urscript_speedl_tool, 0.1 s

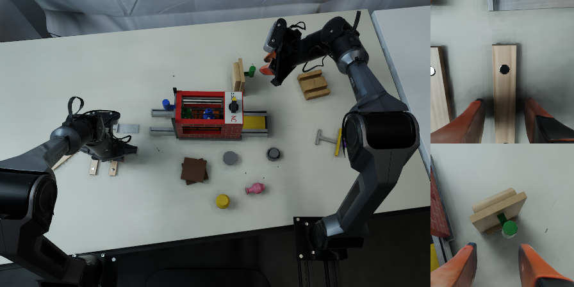R 156 711 477, -53 82 23, 39 0 92, 31. L -270 856 258, 1 100 -1, 100 -1 -6, 31. Camera 869, 2 94 33, 100 -2 0

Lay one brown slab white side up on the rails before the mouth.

speedl(in_tool([0.000, 0.000, 0.000, 0.00, 0.00, 0.00]), a=5) # right
rq_move(176) # right
speedl(in_tool([-0.017, 0.006, -0.118, 0.04, -0.01, 0.11]), a=5) # left
rq_move(175) # left
